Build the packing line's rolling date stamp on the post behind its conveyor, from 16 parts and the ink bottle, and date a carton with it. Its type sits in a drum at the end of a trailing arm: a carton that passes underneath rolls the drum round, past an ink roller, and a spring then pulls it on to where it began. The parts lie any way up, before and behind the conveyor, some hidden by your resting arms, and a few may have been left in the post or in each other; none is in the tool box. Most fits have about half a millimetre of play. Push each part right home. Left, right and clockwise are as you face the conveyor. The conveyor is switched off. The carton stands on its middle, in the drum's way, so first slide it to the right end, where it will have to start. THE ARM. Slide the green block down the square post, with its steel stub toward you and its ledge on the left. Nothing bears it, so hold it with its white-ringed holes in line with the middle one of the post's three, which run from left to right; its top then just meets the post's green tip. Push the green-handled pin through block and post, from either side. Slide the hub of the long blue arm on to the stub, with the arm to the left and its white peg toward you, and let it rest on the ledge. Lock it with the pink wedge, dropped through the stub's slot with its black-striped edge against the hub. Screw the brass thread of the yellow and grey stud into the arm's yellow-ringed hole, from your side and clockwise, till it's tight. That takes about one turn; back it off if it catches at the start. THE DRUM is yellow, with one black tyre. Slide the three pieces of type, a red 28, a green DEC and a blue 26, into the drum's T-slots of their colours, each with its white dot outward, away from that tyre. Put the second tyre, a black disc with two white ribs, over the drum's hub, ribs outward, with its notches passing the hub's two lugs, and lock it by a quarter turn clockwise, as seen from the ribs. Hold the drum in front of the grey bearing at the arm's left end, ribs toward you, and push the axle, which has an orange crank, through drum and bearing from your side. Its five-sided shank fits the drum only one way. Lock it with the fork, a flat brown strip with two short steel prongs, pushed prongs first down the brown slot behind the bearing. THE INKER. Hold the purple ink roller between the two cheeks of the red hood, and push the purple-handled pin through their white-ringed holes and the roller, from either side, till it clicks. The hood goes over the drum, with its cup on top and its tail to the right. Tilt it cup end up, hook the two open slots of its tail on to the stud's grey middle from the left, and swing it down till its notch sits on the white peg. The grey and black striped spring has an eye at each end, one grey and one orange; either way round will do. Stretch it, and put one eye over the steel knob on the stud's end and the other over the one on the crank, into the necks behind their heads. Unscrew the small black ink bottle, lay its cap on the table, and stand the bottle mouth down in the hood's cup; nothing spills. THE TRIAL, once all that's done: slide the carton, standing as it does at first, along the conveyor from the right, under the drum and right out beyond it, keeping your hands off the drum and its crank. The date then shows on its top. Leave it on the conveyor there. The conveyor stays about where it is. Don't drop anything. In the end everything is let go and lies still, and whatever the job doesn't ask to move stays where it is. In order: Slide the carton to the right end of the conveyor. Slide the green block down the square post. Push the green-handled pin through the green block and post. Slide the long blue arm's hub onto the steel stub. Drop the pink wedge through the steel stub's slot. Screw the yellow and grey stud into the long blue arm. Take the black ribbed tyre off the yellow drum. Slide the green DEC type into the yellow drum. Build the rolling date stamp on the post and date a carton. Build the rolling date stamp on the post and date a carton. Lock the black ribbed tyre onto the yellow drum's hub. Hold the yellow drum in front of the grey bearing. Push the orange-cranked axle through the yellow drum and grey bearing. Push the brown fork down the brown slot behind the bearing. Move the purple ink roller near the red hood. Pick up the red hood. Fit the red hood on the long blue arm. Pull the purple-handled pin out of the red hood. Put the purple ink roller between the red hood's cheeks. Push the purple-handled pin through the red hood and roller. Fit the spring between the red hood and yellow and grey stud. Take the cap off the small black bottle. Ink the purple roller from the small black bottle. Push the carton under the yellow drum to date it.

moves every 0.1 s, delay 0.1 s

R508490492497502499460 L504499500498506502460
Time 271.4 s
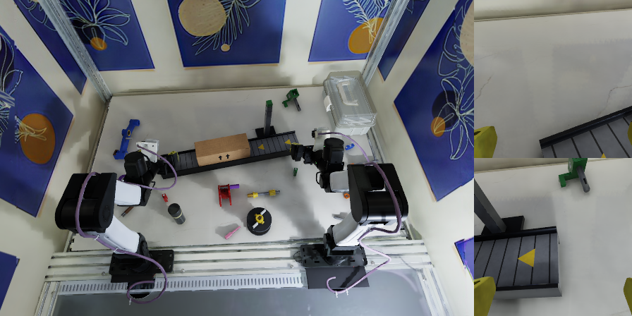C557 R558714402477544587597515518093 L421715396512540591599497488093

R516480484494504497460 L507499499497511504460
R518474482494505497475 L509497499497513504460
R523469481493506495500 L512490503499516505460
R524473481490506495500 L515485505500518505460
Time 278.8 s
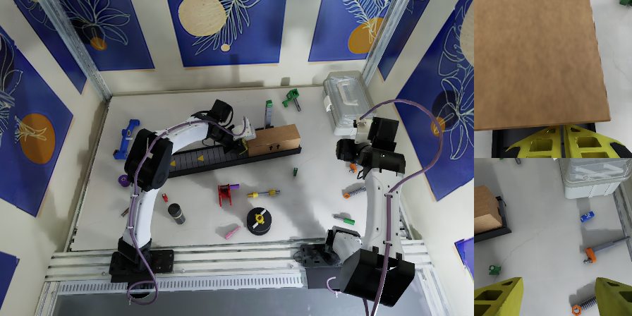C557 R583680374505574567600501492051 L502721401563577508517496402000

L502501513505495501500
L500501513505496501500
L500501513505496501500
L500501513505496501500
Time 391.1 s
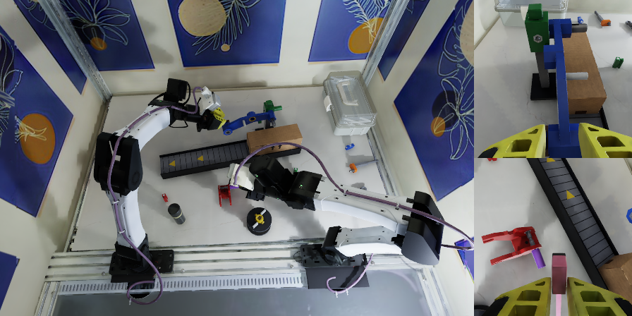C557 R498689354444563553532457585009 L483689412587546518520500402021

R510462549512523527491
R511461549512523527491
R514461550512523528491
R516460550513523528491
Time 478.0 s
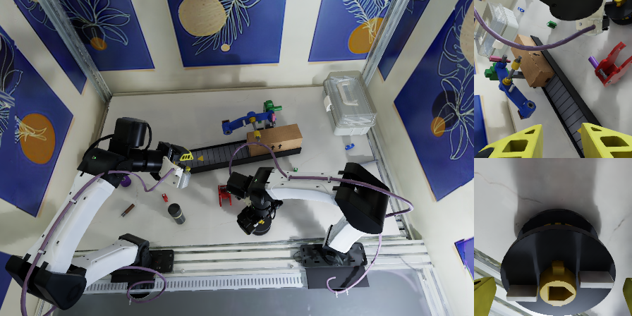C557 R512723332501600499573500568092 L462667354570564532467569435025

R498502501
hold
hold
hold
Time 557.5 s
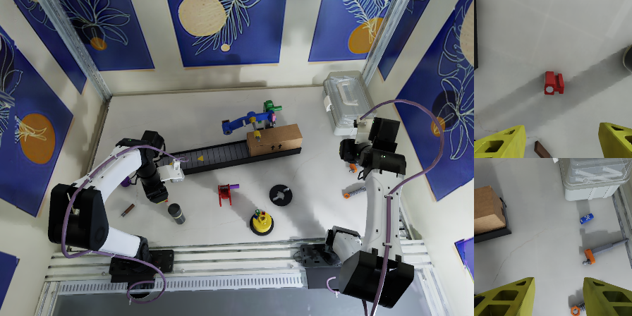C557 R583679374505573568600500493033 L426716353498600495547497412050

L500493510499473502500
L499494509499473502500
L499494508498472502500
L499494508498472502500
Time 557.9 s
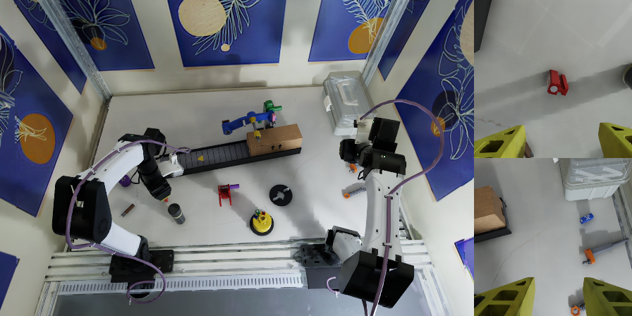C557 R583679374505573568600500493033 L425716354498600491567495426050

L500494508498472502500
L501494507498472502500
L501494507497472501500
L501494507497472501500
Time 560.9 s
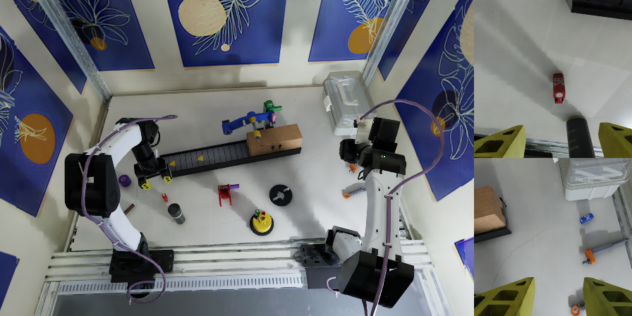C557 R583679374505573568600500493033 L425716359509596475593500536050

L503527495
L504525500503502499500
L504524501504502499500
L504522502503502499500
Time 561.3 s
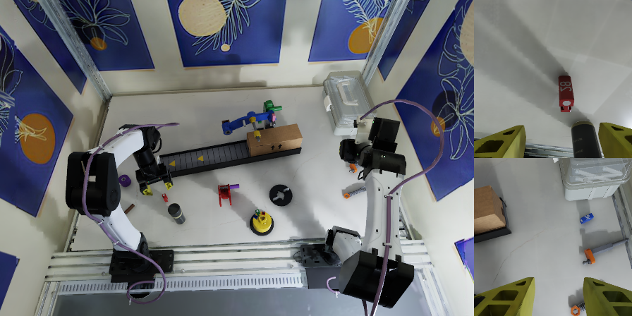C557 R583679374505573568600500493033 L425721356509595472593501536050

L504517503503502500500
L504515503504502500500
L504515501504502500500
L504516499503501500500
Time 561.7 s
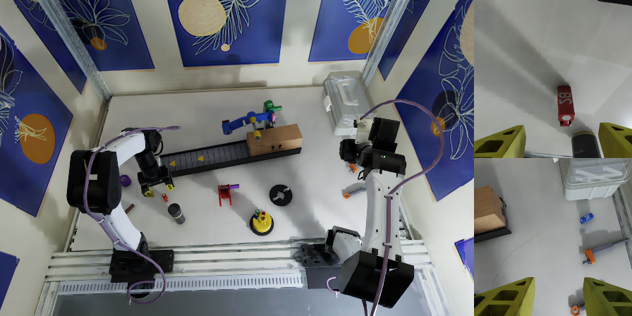C557 R583679374505573568600500493033 L425725356510596472593501536050

L504516500503501500500
L504515501503501500500
L504513501503502500500
L503511501503502500500
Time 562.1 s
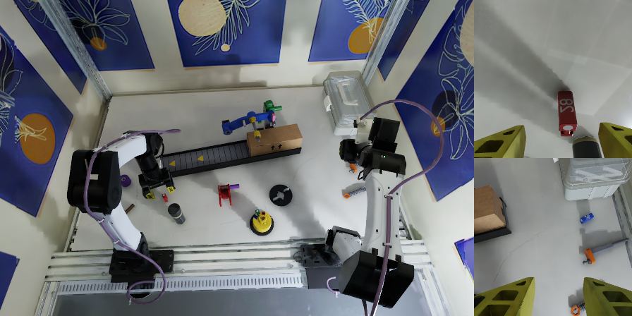C557 R583679374505573568600500493033 L426727355509596472593501536050

L503509501503502500500
L503508501
L503508500
L503508500
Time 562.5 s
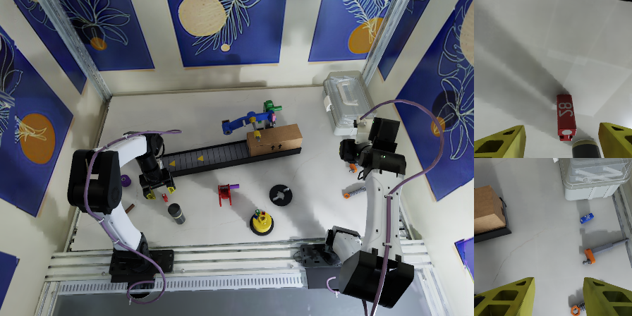C557 R583679374505573568600500493033 L426728355509596473593501536050

L502506501
L501503502
L500501502
hold
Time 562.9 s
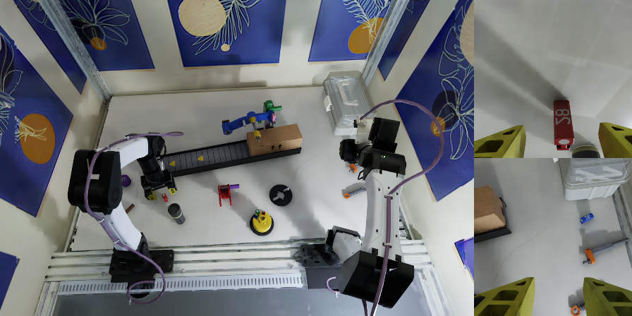C557 R583679374505573568600500493033 L426730355509596474594500534050

hold
hold
hold
L499499500500500500460
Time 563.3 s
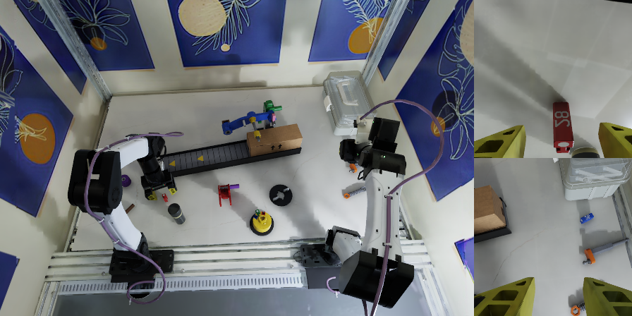C557 R583679374505573568600500493033 L427730356509596475594500534050

L499499500500500500460
L499499500500500500474
L500499500499500500493
L500499500500500500494
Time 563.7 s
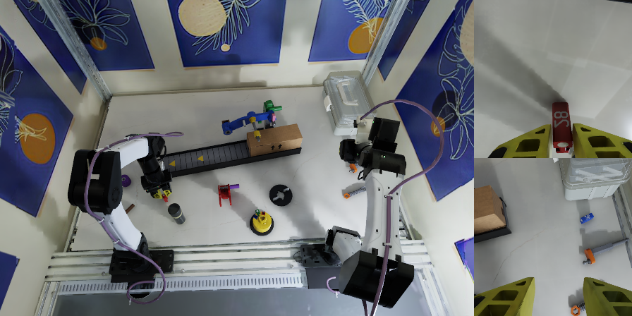C557 R583679374505573568600500493033 L427730356509596475594500534012

L500499500500500500494
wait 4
R491507490496497506517 L500488500
R481514480493494512517 L500477500
R482514481493494512509 L500477500
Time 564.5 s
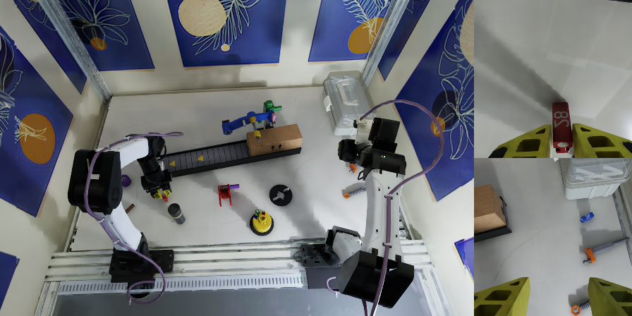C557 R583680373504574567600501493045 L426730355509596474594500534012

R477516478493492514500 L510469499500502500490
R474516478492491515500 L520464496500503500490
R472518477492490515500 L526461493500504500490
R471517476492489515500 L531461492500504499490
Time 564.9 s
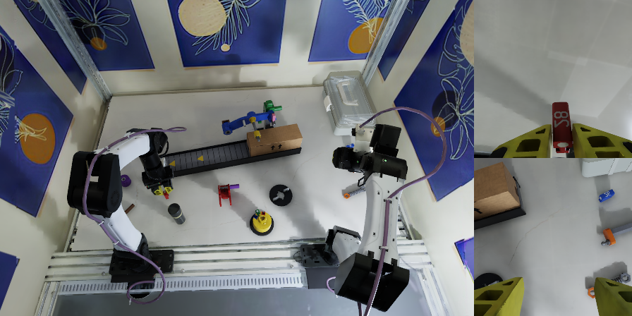C557 R578685367493578562599512496050 L430723356508596475595500531012

R471517476492489515500 L534464490499503499490
R471517475492489515500 L537466489498504499490
R476512480493490513500 L528473490
R475511480494490513500 L529475490498501500490
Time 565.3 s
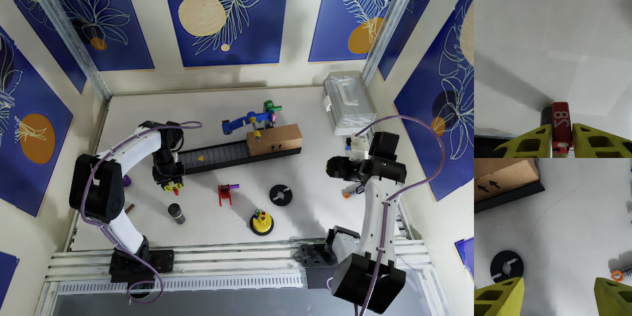C557 R572690360480581554597524501050 L441714355506597476597499523012

R474511479494490514500 L531477489498502500490
R471514476492489516500 L538475488498504500490
R476510479494491514500 L530481490498502499490
R475509480494491514500 L529485490496501500490
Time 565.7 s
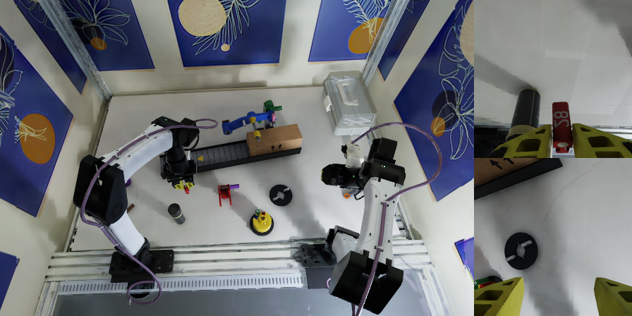C557 R567694355468582547594534504050 L452708353505597478599498516012

R473510478494491515500 L532489489495502501490
R470511475493490517500 L539488489496504502490
R474507479494492515500 L533491490497503501490
R474505479495492516500 L531492490496502501490
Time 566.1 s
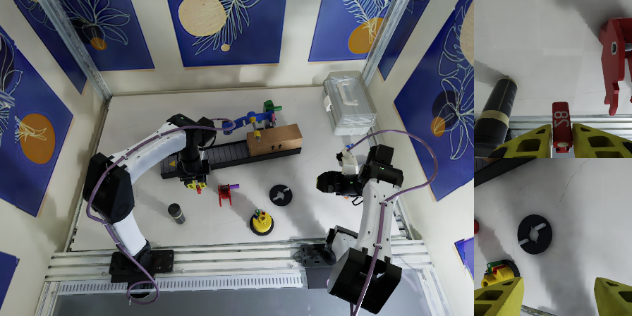C557 R562699350458582540590543507050 L464704351504597477600498510012

R473506479494492517500 L532494490496502502490
R471508475493491518500 L540494490497504502490
R474505479494492516500 L532496490497504501490
R474503479494493517500 L531497489496503501490
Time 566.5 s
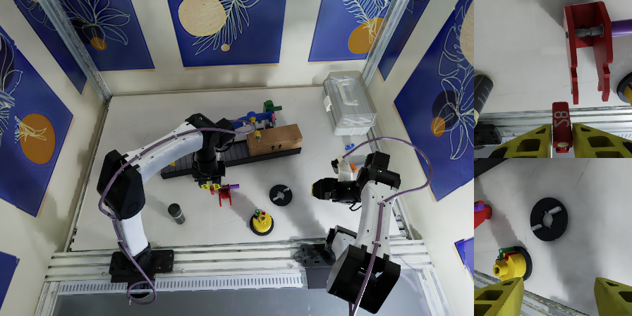C557 R557702345448579533585552510050 L475702349503597477600498503012

R473503478494493518500 L532498490496503502490
R470505475492493520500 L540500491497504502490
R475502479493494517500 L532501490497504502490
R474501478493494518500 L530504488497504502490
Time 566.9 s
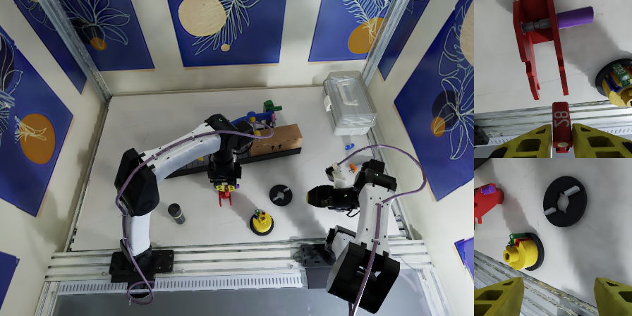C557 R552706340439575526579560511050 L487702348502597477600497497012

R473501477493493519500 L530505489497504502490
R469503473491492521500 L538507490497505502490
R474499478492494518500 L530508490497504502490
R480494485495496514500 L515506492497501503490
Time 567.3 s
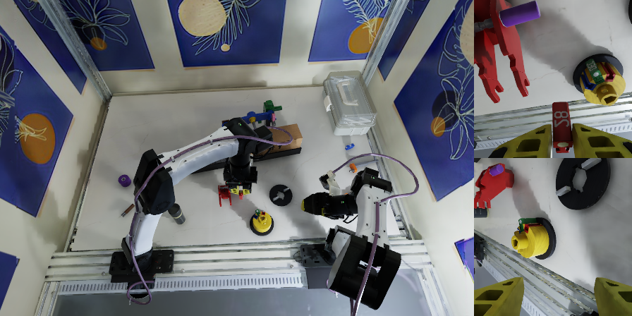C557 R548710335430569518571569511050 L499703345501597477599497490012

R485490491498497511500 L501503495497499503490
R487490492498498510500 L499500497497498502490
R488490492497498509500 L499500499498498502490
R488490492496499509500 L499500500498498502490
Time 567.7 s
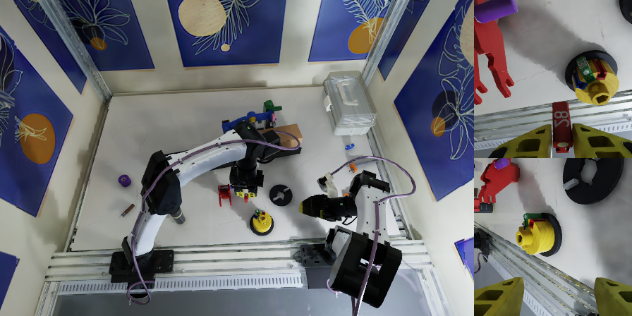C557 R546710334428567517569571512050 L501704344499597476599498488012

R488490492496499509500
R490492492496499508500
R493494494497499506500 L500503498
R496496496498500504500 L500502498
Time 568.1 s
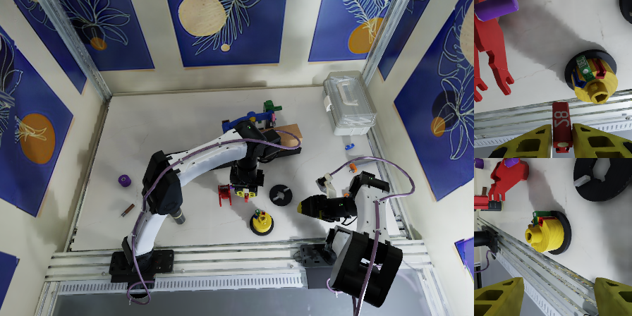C557 R544708332424563515565575512050 L501704344498597475599499489012

R498498497
hold
hold
hold
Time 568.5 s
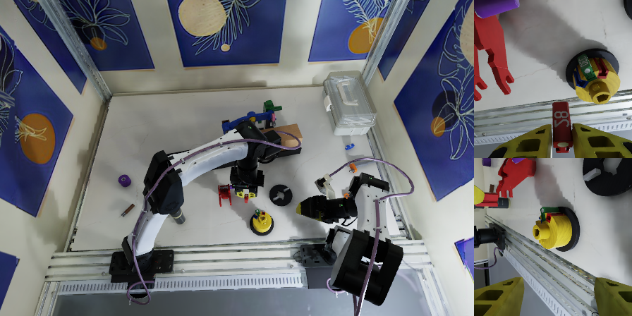C557 R543707331422561513562578511050 L501704343498597474599500490012

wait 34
L513507497500503499490
L526514494500505499490
L523514495500505500490
L524519491499506501490
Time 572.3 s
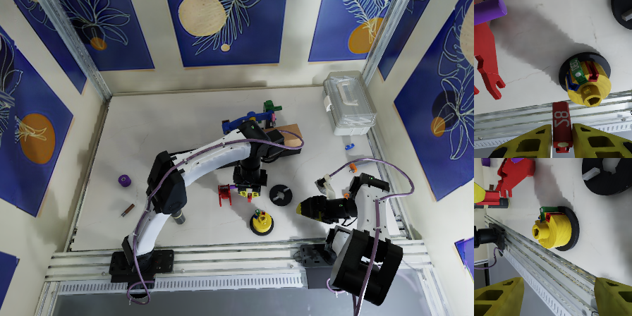C557 R543708331422561513562577510050 L505705344499597475599498488012

L522517492499505501490
L523515494500504500490
L518516493499504501490
L511517493499503502490
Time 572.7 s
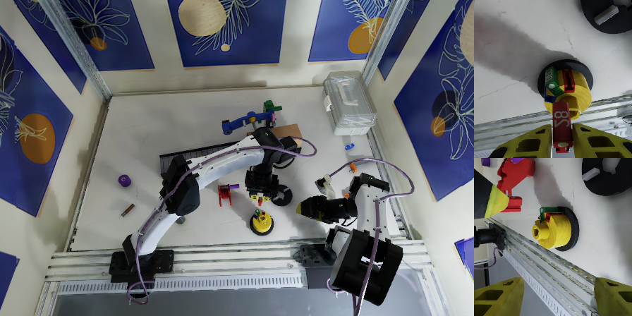C557 R543708331422561513562577511050 L513710343499597476599497483012

L507516494499502502490
L505514495
L505513497
L505514497
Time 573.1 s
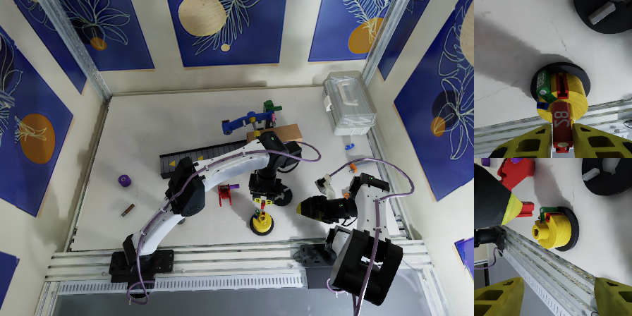C557 R543708331422561513562577511050 L515713341497597475598499481012

L505516498
L505518498
L504519498
L504517498
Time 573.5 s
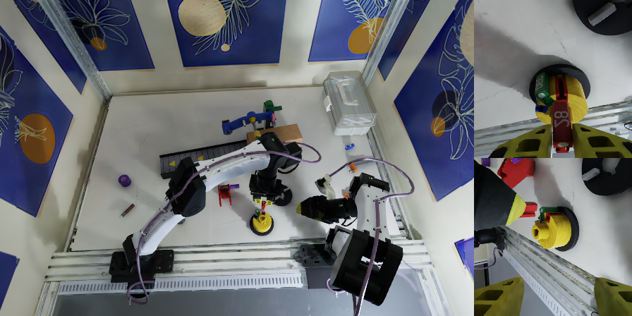C557 R543708331422561513562577511050 L515714341496597475598499481012

L504514498
L504513498
L503513498
L503512497
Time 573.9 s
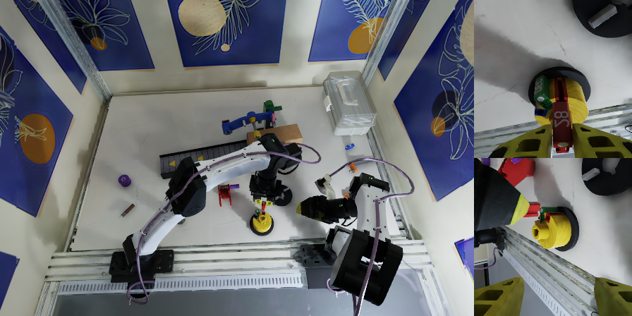C557 R543708331422561513562577511050 L515715342497597475598499481012

L503511498
L503507499
L501504500
hold
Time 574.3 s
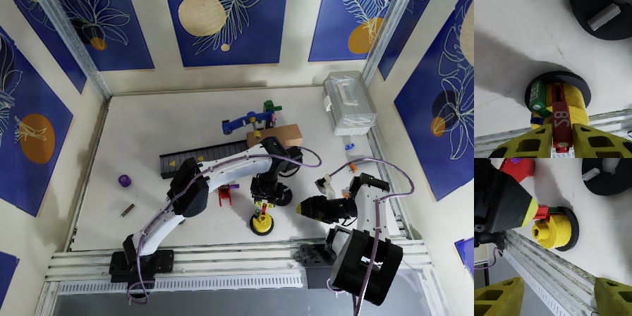C557 R543708331422561513562577511050 L516718341496597475598499481012

hold
L499498500
L499498500
L499498500
L499498500
L500498500
L500498500
L500498500
L500498500
L500498500
L500498500
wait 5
L499500498
L498502497499501501490
L498502497
L498502497
L498502497
L498502498
L498502498
L498502498
L498502498
L498502498
L498502498
L498502498
L498502498
L499501498
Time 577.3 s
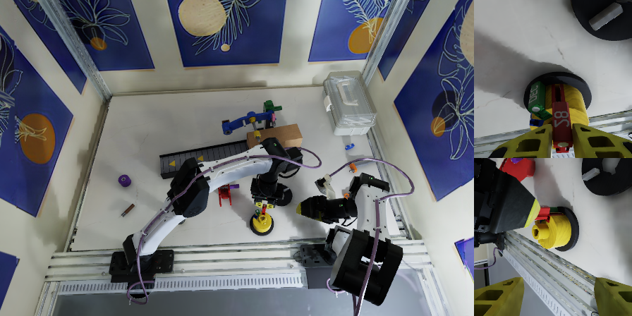C557 R543708331422561513562577511050 L516719341496597475598499481012

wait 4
L498502500
L498503500
L498503500
hold
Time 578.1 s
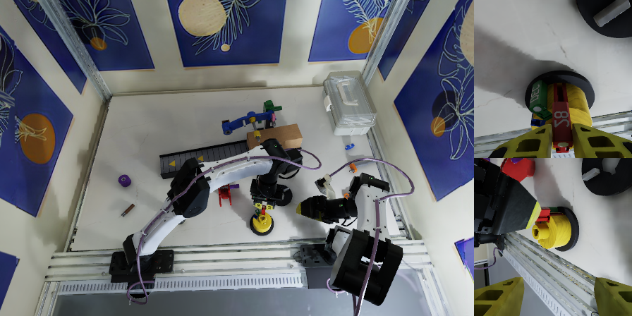C557 R543708331422561513562577511050 L515720340495596474598500480012

L502500501
L502499502
L502499502
L502499502
L502499502
L502499501
L502499501
L502499501
L502499501
L502500501
L502500501
L502500501
L502499501
L502499501
L501499501
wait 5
L501498501
L501496501
L502498502
L502500502
L502499502
L502499502
L502499502
L502499502
L502499502
L502499502
L502499502
L502499502
L502499501
hold
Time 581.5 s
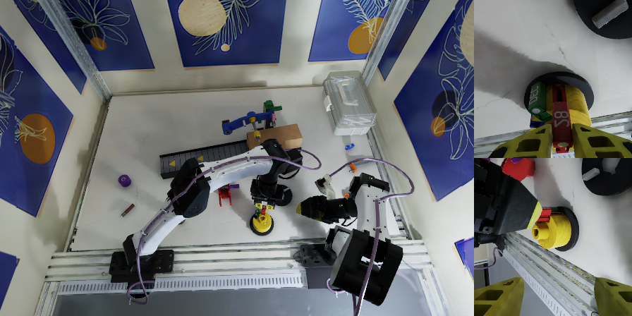C557 R543708331422561513562577511050 L516720340496597474598499480012

hold
L497502499
L497502499
L497502499
L497502499
L497502498
L497502499
L497502499
L497502499
L498502498
L498502499
L497502499
L498501499
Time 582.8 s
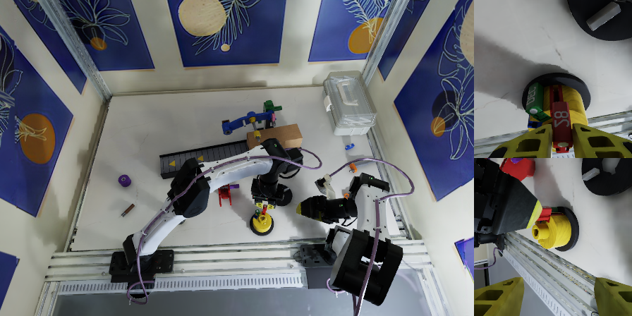C557 R543708331422561513562577511050 L516720340496597475598499480012

L498500499
L498500499
hold
hold
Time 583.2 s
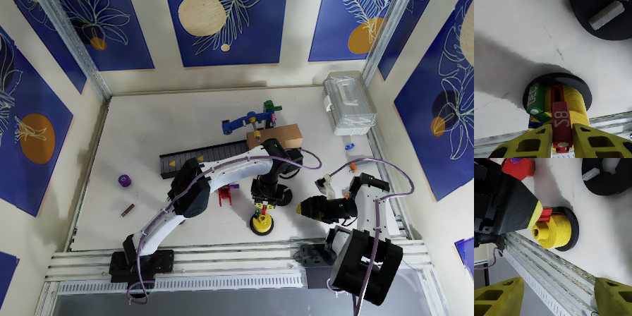C557 R543708331422561513562577511050 L516720340495597474598499480012

hold
L498501501501499501490
L497501502
L497502502
L497503502
L498505501
L499507502
L500507502
L500506502
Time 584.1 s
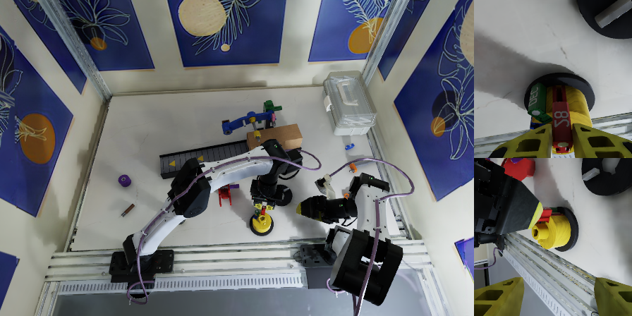C557 R543708331422561513562577511050 L515721340494596474598501480012

L502504503
L502503503
L503503503
L503503503
L503502504
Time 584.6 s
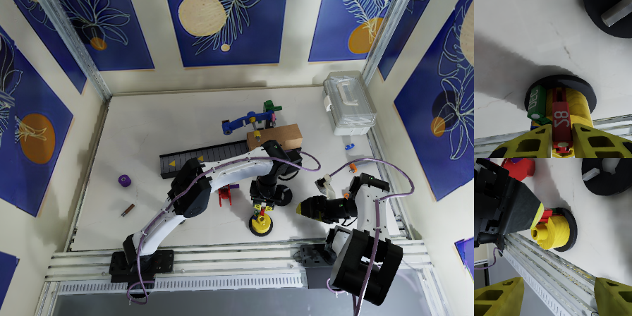C557 R543708331422561513562577511050 L515721340493596473598501480012

L503501504
L503500503
L503499502
L503499502
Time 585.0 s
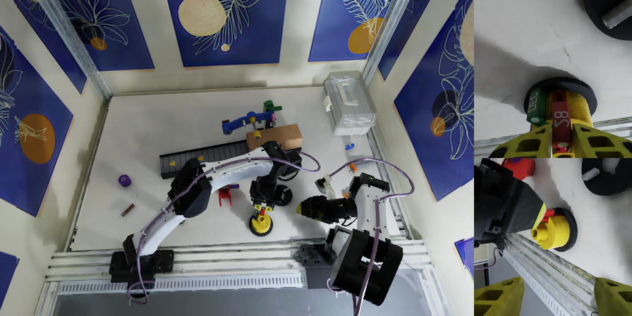C557 R543708331422561513562577511050 L515722340494596473598501480012

L502498502
L502497502
L501497502
L501497501
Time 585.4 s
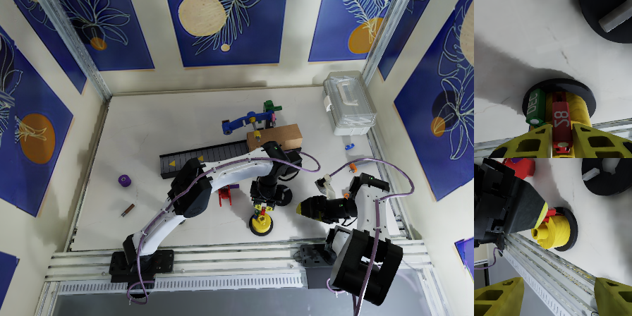C557 R543708331422561513562577511050 L515723340494596474598500480012

L500497501
L500497501
L500497501
L501498501
L501498501
L500498501
L500498501
L501498501
L501498501
L500498501
L501500500
L501503499
L501505499
L500507498
L499506498
L499504498
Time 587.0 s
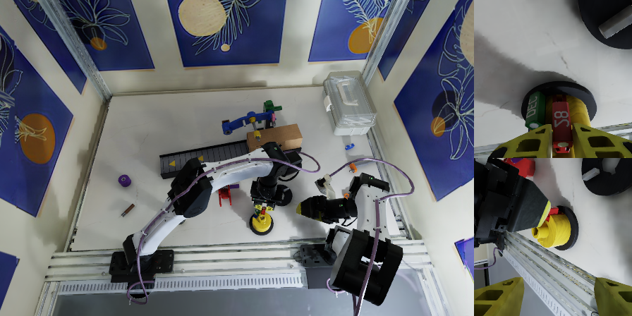C557 R543708331422561513562577511050 L515724340495597475598500480012

L499501499499500500514
L499500498499500500511
L499500498499500500509
L499500497
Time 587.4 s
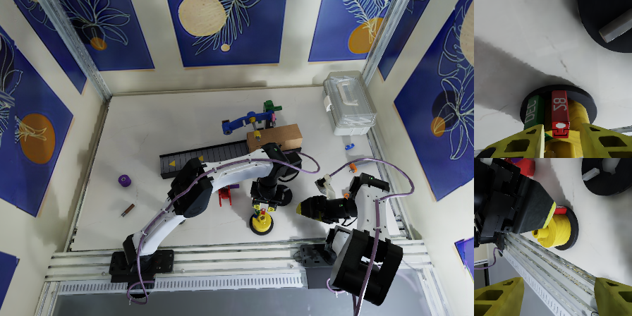C557 R543708331422561513562577511050 L516725341495597475598500480023

L499499498
L499498499
L499498499
L499498499
L499492501
L499487504
L499481505
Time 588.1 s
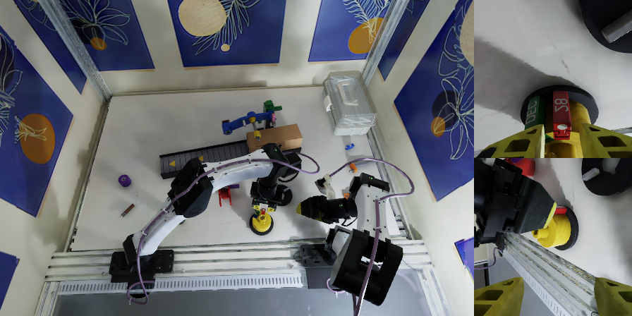C557 R543708331422561513562577511050 L515725340495597475598500480023

L499477505
L496484503
L493492501498500504500
L492499498498501505500
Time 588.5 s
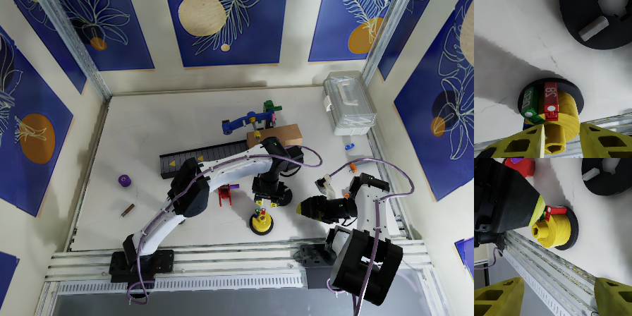C557 R543708331422561513562577511050 L517719342498597477598497481023

L493501498498501504500
L494502499498501504500
L495502499498501503500
L496503500499501503500
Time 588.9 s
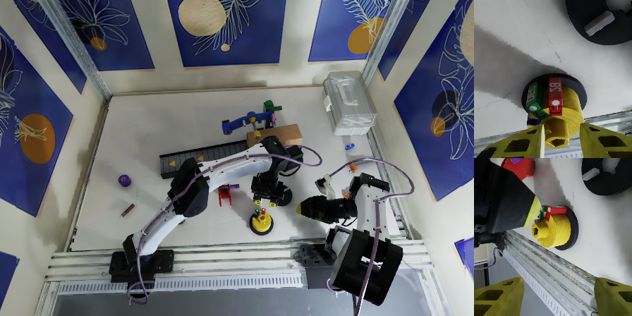C557 R543708331422561513562577511050 L516717342497597476598498481023

L497506500499501503500
L497507500
L498508500
L499508500
